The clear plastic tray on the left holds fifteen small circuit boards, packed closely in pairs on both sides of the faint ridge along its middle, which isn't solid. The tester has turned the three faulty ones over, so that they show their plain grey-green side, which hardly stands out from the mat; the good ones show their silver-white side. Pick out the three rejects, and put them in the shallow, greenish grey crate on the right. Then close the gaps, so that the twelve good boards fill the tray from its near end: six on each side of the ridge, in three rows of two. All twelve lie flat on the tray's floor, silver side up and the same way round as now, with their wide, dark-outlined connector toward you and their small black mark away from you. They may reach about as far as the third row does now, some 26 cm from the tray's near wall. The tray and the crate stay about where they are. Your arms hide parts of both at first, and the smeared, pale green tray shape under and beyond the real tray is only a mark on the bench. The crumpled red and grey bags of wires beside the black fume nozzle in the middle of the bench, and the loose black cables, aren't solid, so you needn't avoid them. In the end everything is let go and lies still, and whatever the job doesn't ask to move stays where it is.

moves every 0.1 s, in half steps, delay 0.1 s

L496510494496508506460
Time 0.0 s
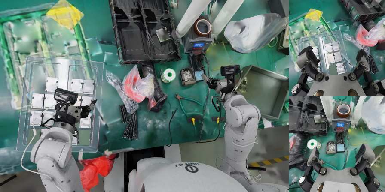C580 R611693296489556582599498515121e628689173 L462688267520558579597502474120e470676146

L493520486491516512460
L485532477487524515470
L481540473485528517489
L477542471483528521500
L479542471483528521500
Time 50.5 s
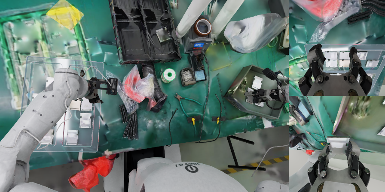C580 R671711267473596504592527474057e680633190 L479718272536593499496501400079e426630206

R558528511495504480490 L461534520499500520500
R562534511495504478490 L459536522501500520500
R554534510497504482490 L461534520501502520500
R542542508497504482490 L467532517499502518500e515496529
R532546505497504482490 L471530515499500516500e517492529
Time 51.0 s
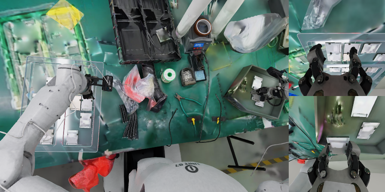C580 R685719270491600502595509470057e678638194 L469727277520598499495500400079e429631211

R520546503497502486490 L473524517501500514500
R518536503496502490490 L479522513499502512500
R512528501496502492490 L486516509500502508500
R506524500 L490514506500500508500
R502522498 L494514504500500510500e511486521
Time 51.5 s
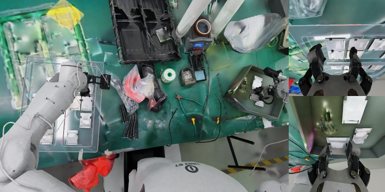C580 R689727271499600501595501468057e677641197 L463732280509600500495500400079e432630216

R502520498 L500514502500502508500e513482525
R502518496e500496506 L496508504500502508500
R502518496e500494506 L496508504500500506500
R506514496 L498508504500500506500
R506512498 L498508504500502506500
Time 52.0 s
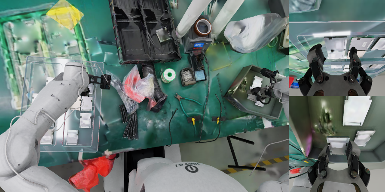C580 R689730271500600500595500469057e676642198 L461734280502600500495500400079e434629220

R500512500 L500508502500502506500e511486519
R498510498 L502504500e507484514
R500506498 L502500502
R500504498 L504500502
R500504498 L504500500
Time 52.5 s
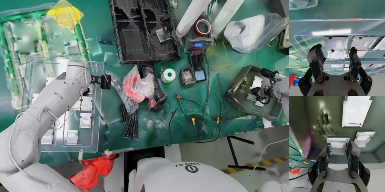C580 R689732271500600500595501468057e676642199 L461735280499600500495500400079e435627222

R500504498
R500504498 L504500500
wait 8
R500510500 L500508500
R500518500 L500516500
R500520498 L496520498
R500512498 L496514498
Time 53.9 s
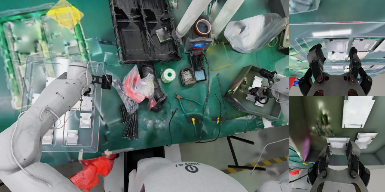C580 R689734271500600500595500468057e675643200 L462737281500600500494500400079e436628222

R500508498 L496510498e508490510
R500510500 L496512500e507488512
R500514500 L494510502
R500514500 L494510502
R500512498 L496512500
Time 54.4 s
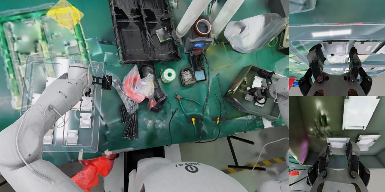C580 R689737271500600500595500468057e674644200 L462740281500600500494500400079e438627224

R500508498 L496510498
R500504498500500498520 L496506498500498500479e506492508
R500502500500500498520 L496502500500498500479e504490506
R498500500500500500516 L494500502500500502486
L496500502500500500486
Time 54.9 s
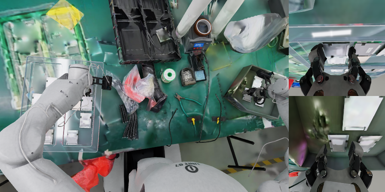C580 R690738271501600500595499468075e674645200 L462741280500600500495500400072e438627225

L496500502500500500486
L494500500
L494500500
L496500500
L496500500
L496500500
L496500500
L496500500
L496500500
L496500500
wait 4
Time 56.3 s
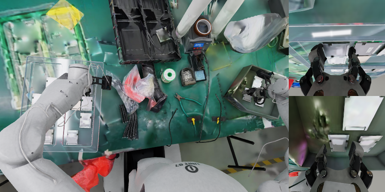C580 R689737270500600500595500468075e675643200 L461741280500600499495499400072e437625224

hold
R502478500 L500480500
R500458500 L500462500
R502436504 L503454476
R500428504 L504458452
R502442506 L506472452
R502448506 L506486448
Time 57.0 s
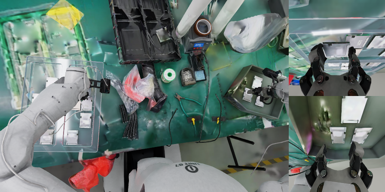C580 R690724270500600500595500468075e677639197 L460733273499600500495500400072e432622218

R500442502 L505496436
R502442504 L501500432
R502454504 L503500432
R500462502 L503498428
R502468502 L503500432
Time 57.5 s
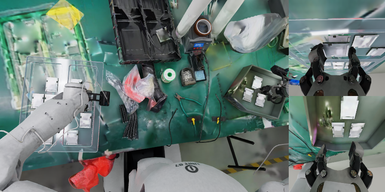C580 R689712270500600500595500468075e679635195 L460732256500600500495500400072e425619206

R502482504 L503500430
R502494502 L501500426
Re502486502 L503502428
Re502486502 L503502430
L503500426
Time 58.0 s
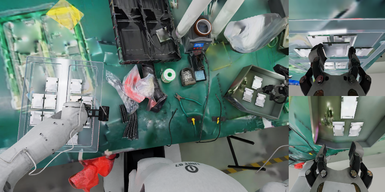C580 R689711270500600500595500468075e679633195 L459732241499600500495500400072e420618195

L503500428
L503502430
L501502426
L503502428
L507512442
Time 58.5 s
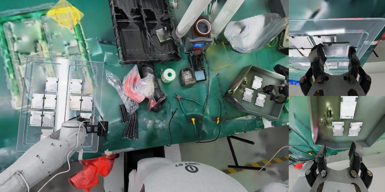C580 R689710271500600500595500468075e679632195 L458732224499600500495500400072e418616184

L506520456
L504522462
L503518468
Re502488502 L505512476
Re502486502 L505512486
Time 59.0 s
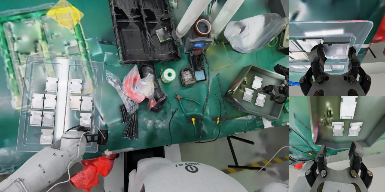C580 R689711271500600500595500468075e679632195 L458737217499600500495500400072e418616181

L506514494
L504514498
L502514496
L502514498
L502514498
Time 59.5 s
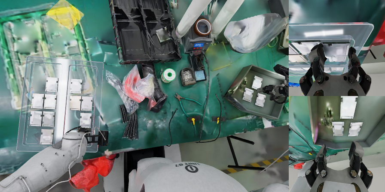C580 R689710271500600500595500468075e680631195 L458740216500600500495500400072e418617183

L504510498
L504506496500500500514
L504502498500500500507
hold
L504500498
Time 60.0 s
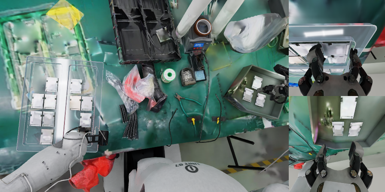C580 R689710271500600500595500468075e680631195 L458741216499600500495500400079e418618184

L504500498
L504500498
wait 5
L500480500
L500458502
L494458538
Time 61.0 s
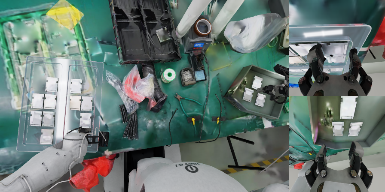C580 R689710271500600500595500468075e680631195 L459737215499600498494498400079e418617184

L489470570
L485480573
L485490573
L485500575
L485500577
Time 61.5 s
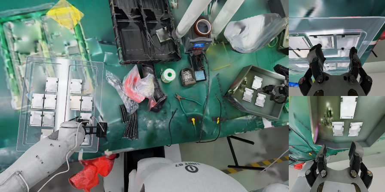C580 R689710271500600500595500468075e680631195 L457734230500600499495499400079e418617187

L485500575
L484500579
L485500577
L485500575e512516537
L485500577e514518539
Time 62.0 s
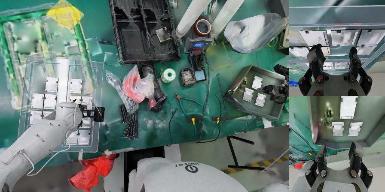C580 R689710271500600500595500468075e680631195 L453734247500600499494499400079e421619198

L485502571
L485502571
L485502575
L485500573
L485498569
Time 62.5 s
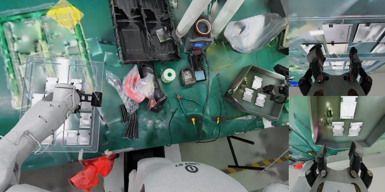C580 R689710271500600500595500468075e680631195 L451735264500600499494499400079e426622208

L485498563
L490498556
L490498546
L490498536
L493498528e517490527
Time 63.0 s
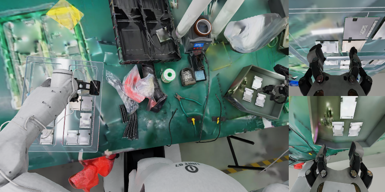C580 R689710271500600500595500468075e680631195 L448736275500600500495500400079e430623216

L495498522e517486525
L491496522
L491498520
L493498516
L493498514
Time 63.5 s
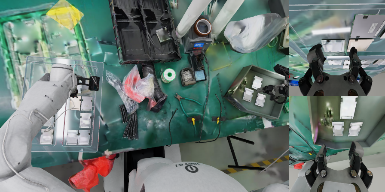C580 R689710271500600500595500468075e680631195 L448736279500600500495500400079e433622220

L495500514e513488519
L495500512e515486521
L494496510
L494496506
L498496504
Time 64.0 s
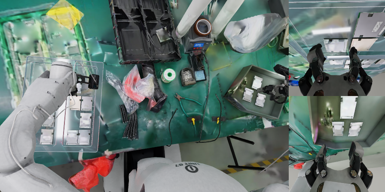C580 R689710271500600500595500468075e680631195 L447736281500600499494499400079e435621223

L498496506
L498498504
L498498504
L498498504
L498498504
L498498502
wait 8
L500508502
L500516502
L498518498
L498512498
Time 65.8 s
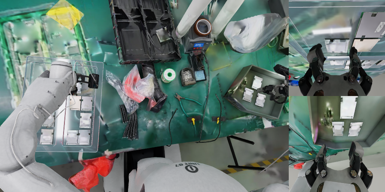C580 R689710271500600500595500468075e680631195 L447738281500600500495500400079e436621224

L498510500e511494515
L500512500e513494517
L498512500
L498512502
L500512500
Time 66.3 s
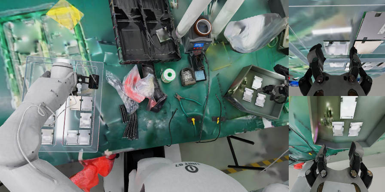C580 R689710271500600500595500468075e680631195 L447740282500600500495500400079e438621226

L498508498500500500479
L500504498500500500479
L500502500500500500486e506496506
L500502500500500500487e506496506
L500502500500500502487
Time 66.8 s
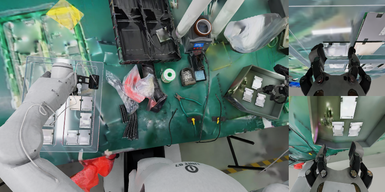C580 R689710271500600500595500468075e680631195 L447741281500600500495500400071e438621226

L500502500500500502487
hold
hold
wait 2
L500482500
L500464500
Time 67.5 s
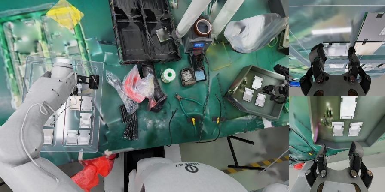C580 R689710271500600500595500468075e680631195 L447740281499600500495500400071e437620225

L499452474
L496452446
L497472426
L501488428
L501498434
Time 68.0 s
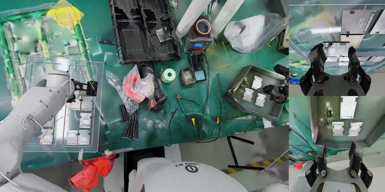C580 R689710271500600500595500468075e680631195 L446732268499600500495500400071e429614215

L499498436
L497498432
L499500436
L499500436
L499498432
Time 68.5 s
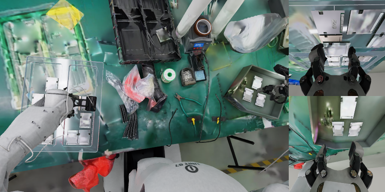C580 R689710271500600500595500468075e680631195 L445732253499600500495500400071e423613202

L499500434
L500512450
L500520464
L500522466
L499518470
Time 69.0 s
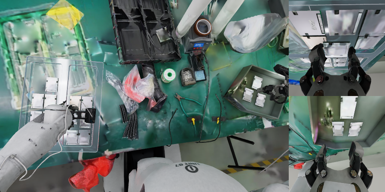C580 R689710271500600500595500468075e680631195 L444735241499600500495500400071e420614193

L501514478
L501514488
L500514494
L498514498
L498514498
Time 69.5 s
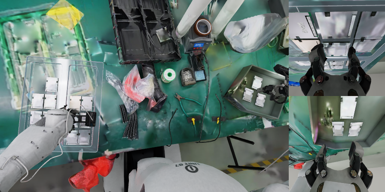C580 R689710271500600500595500468075e680631195 L444738238500600500495500400071e420614194

L498514498
L498514498
L498510500
L498506500498500500514
L500502498498500500508
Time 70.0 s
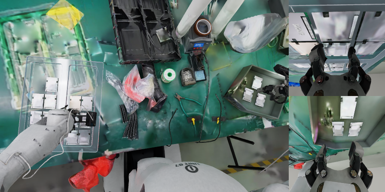C580 R689710271500600500595500468075e680631195 L444741238499600500495500400073e420615196

L500500498500500500505
hold
hold
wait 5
L498480500
L498462502
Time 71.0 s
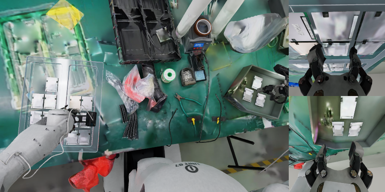C580 R689710271500600500595500468075e680631195 L444740237499600499495499400079e420615196

L487462533
L473470561
L469478559
L469490559
L465500563
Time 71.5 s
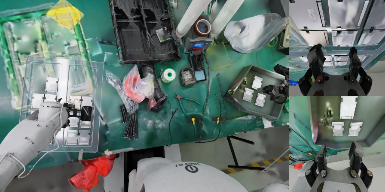C580 R689710271500600500595500468075e680631195 L439734246500600499495499400079e420613196

L465502559
L463502556
L461504560
L463502558
L463502556
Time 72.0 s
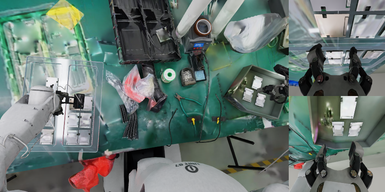C580 R689710271500600500595500468075e680631195 L430734261500600500495500400079e425614207

L463502560
L465502559
L468502553
L472502545
L474502541
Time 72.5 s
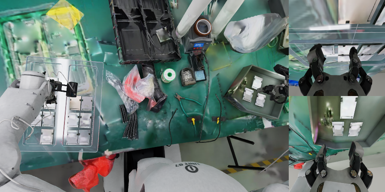C580 R689710271500600500595500468075e680631195 L423735274500600500495500400079e430616217

L481502533
L485502527e525506531
L489500522e523504527
L485498519
L489498518
